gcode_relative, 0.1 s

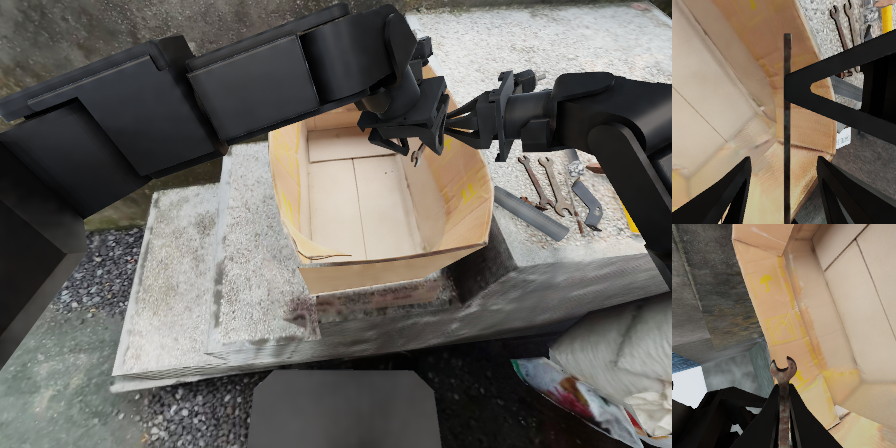R 580 -135 120, 43 76 -49, -26 -41 -87, 7. L 536 -99 116, -2 -53 -85, -43 -76 49, 50. Base. Camera 218 25 437, 50 0 -86, 0 -100 0

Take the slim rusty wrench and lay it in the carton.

T1 G91 G1 X-0.1 Y-0.1 Z2.4 A0.1 B-0.3 C0.0 S0.0
